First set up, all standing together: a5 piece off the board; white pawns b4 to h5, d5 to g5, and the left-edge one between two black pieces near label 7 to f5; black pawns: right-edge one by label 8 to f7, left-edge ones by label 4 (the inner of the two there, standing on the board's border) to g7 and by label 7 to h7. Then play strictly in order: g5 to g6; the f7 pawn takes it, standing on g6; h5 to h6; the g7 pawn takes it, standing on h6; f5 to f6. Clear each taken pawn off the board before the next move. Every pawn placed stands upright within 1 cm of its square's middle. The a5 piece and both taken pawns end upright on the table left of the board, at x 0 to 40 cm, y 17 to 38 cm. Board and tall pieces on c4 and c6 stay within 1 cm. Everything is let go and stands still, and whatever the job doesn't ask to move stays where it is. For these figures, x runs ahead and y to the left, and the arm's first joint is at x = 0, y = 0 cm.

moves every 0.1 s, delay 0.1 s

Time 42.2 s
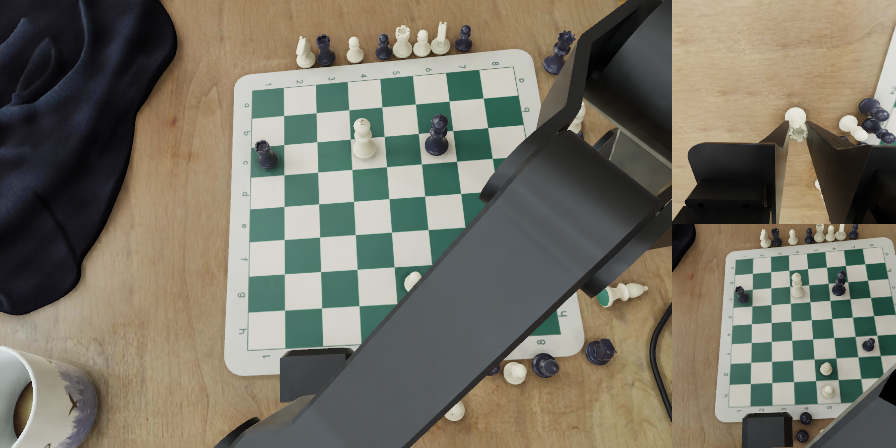C569 R486634241500600501498499600013

R500505500
R500503501
hold
hold
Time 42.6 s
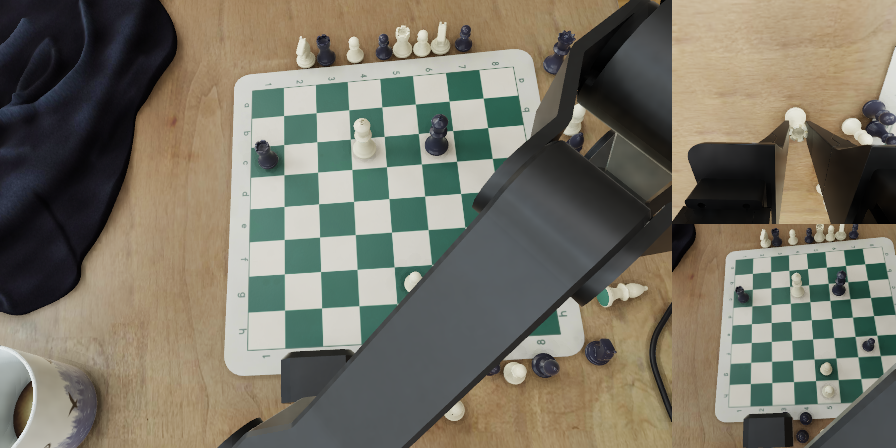C569 R486635241500600501498499600013

hold
R501500500500500499514
R501499500500500499513
R500493500500500500512
R499488500
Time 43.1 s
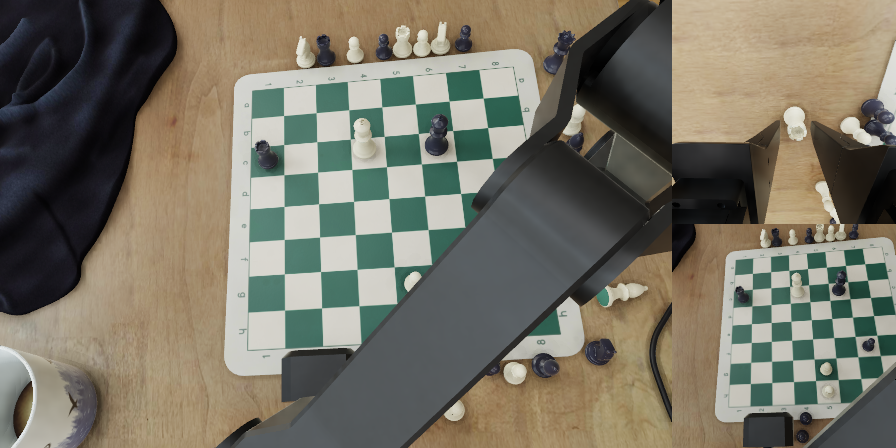C569 R487635242500600502498498600024

R500485500
R500487500
R500493500
hold
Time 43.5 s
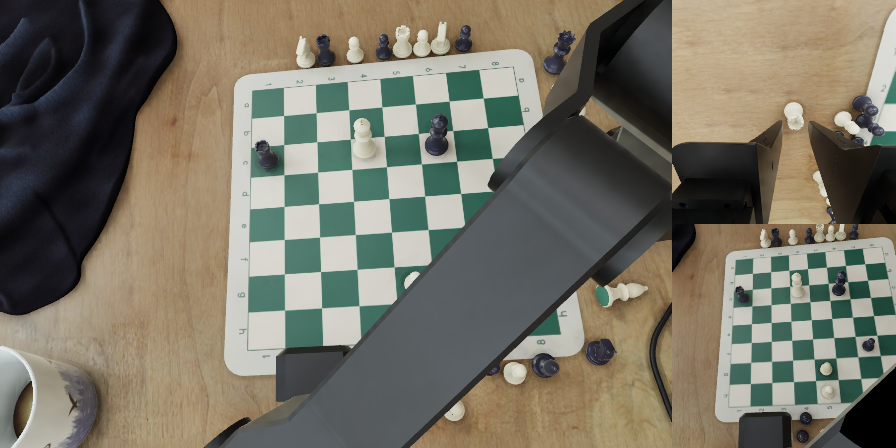C569 R486630241500600502498498600024

hold
hold
R501500501500499499500
R501499504500496500500
R503499509500491500500
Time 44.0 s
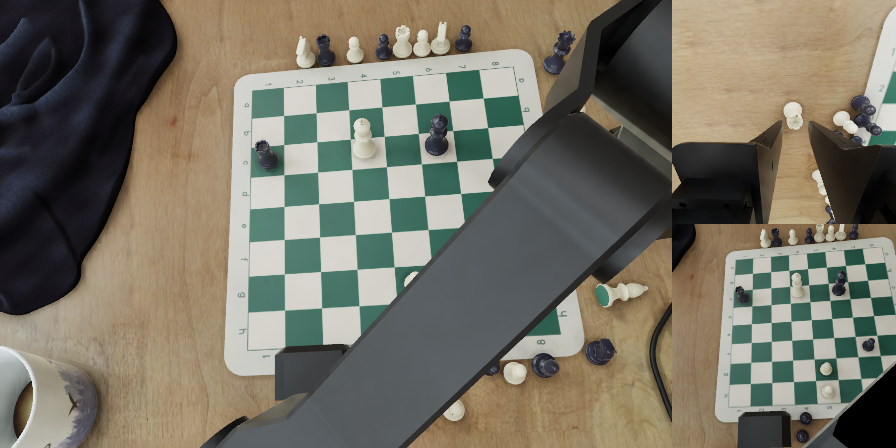C569 R486630242500600502496498600024

R505499514500487500500
R506499517500483500500
R508499520500481500500
R510499522500479500500
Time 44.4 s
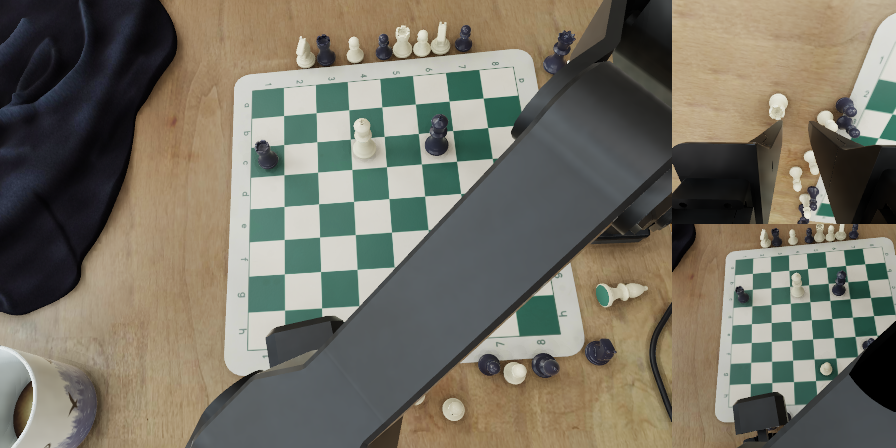C569 R488629248500600502478499598024

R511500522501478500500
R511501522501477500500
R511502521501477500500
R511502520500479500500
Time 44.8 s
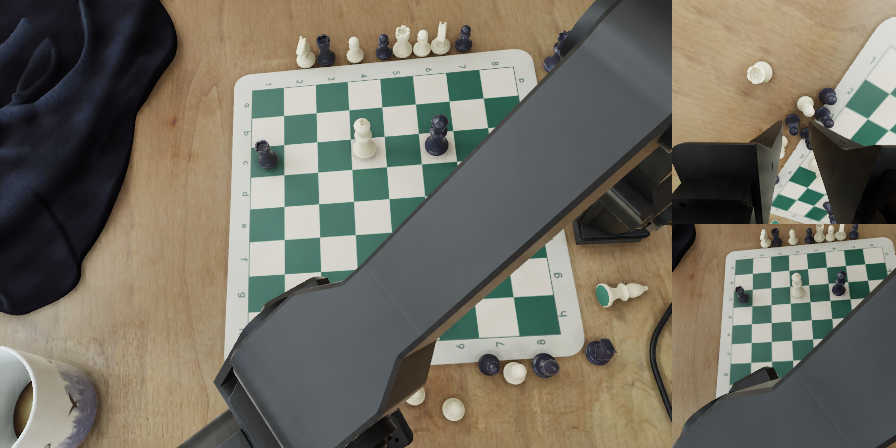C569 R493629257500600501446499584024

R511502518500482500500
R509502515500485500500
R507501511500488501500
R504501506500493500500
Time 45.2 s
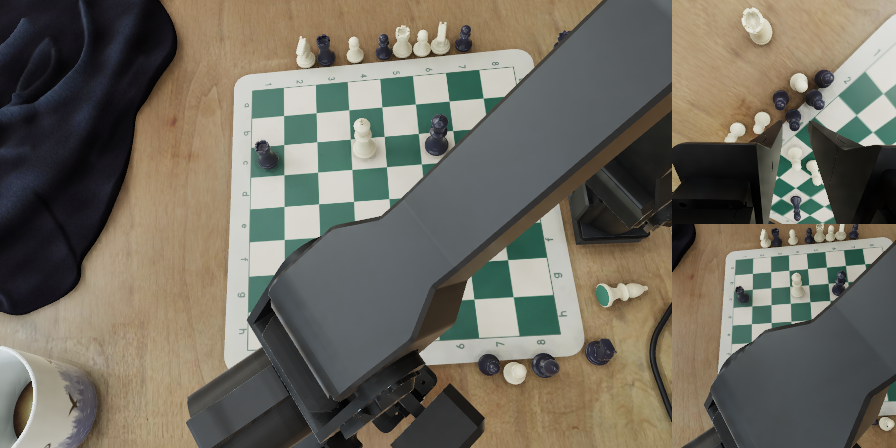C569 R496629263500600501431499572024

R502500502500497500500
hold
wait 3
R501503500
R500504500
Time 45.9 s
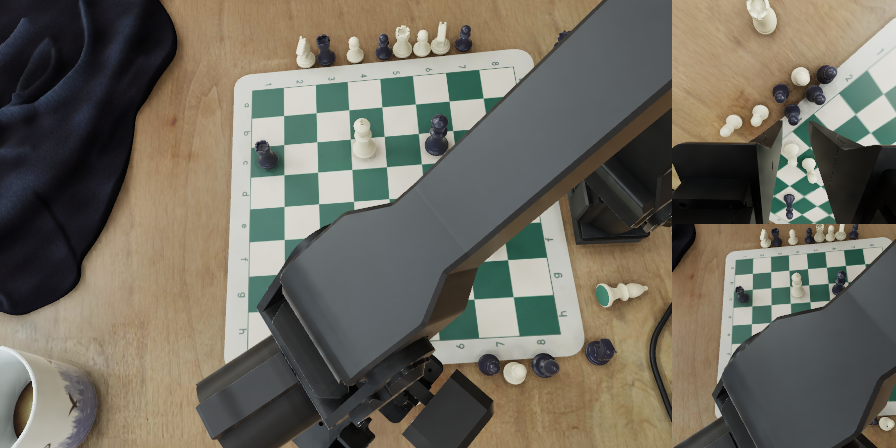C569 R497630264500600501428499569024

R499505500
R500505500
R500505500
R500505500
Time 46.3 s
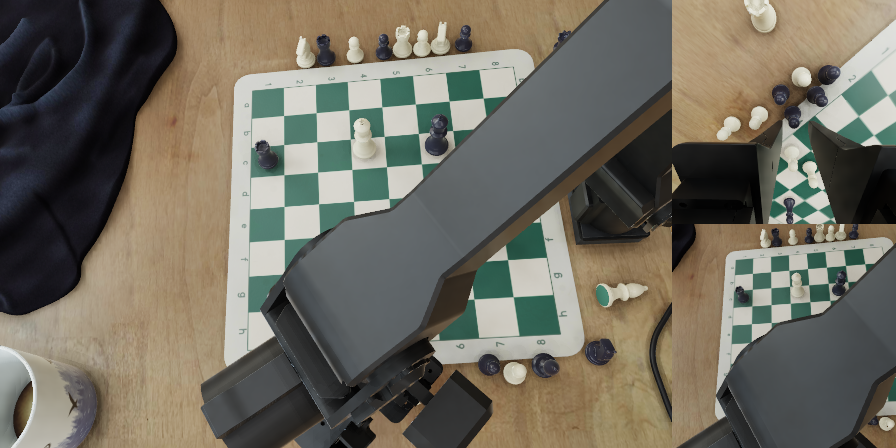C569 R497631264500600501428499569024

R499505500
R500505500
R500505499
R500505500
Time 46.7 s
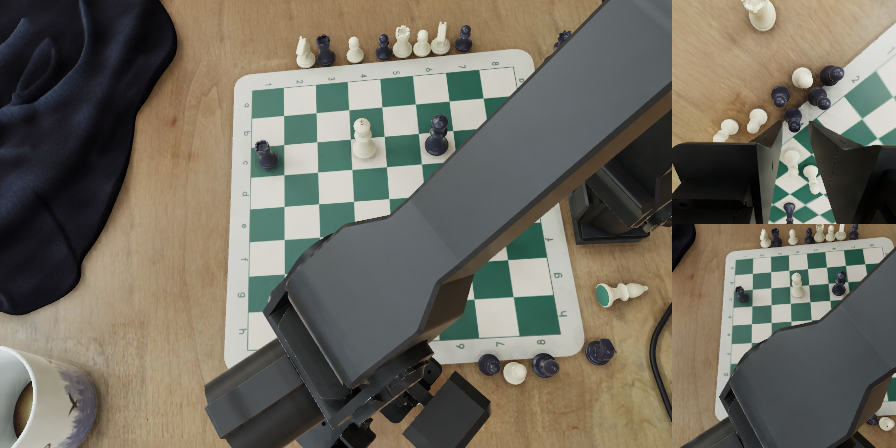C569 R497633264500600501428499569024

R500505500
R500505501
R500503501
hold
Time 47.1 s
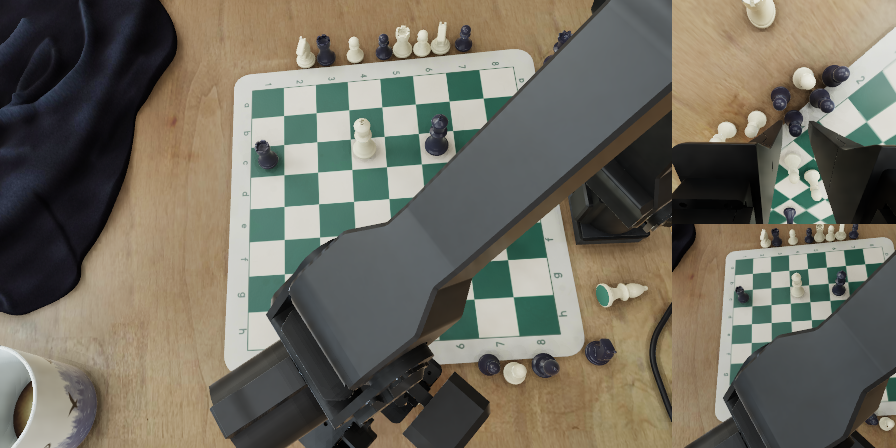C569 R497635264500600501428499569024

hold
hold
R500500500500500500475
R500500500500500500475
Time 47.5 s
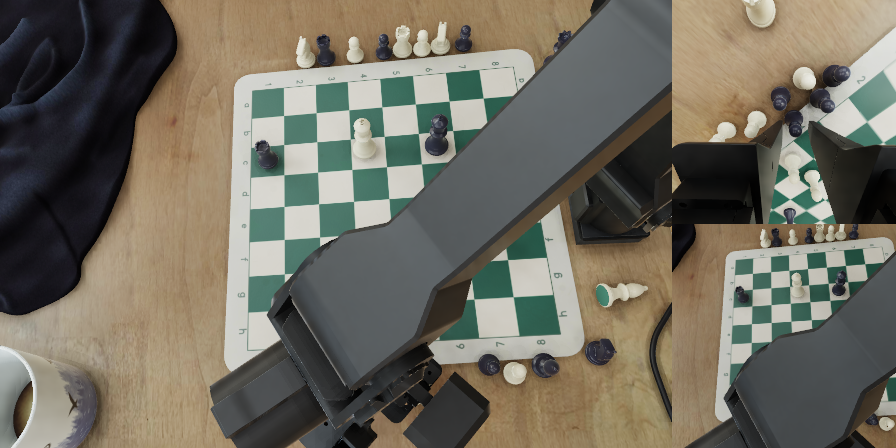C569 R497635264500600501428499569018

R500500500500500500489
R500500500500500500492
R500500499500500500492
R500500500500500500492
R500494500
R500488500
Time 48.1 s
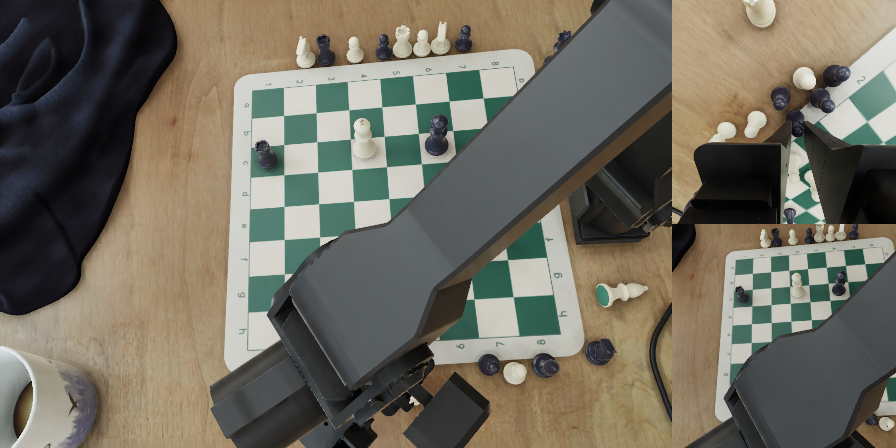C569 R497635264500600501428499569009

R500484500
R500484500
R499486500
R500487500
